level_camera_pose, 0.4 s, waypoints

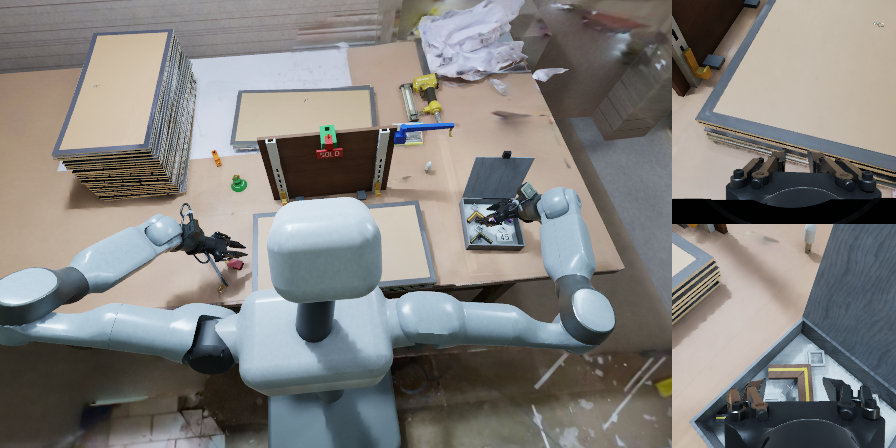R 489 1158 655, -35 86 38, 72 -1 69, 67. L -311 1128 511, 58 79 21, 34 0 -94, 27. Camera 1215, -1 88 47, 100 1 0
R622790414465586538572499569067 L422782378558579521534500406027

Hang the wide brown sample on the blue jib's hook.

R622791414465586537572499570068
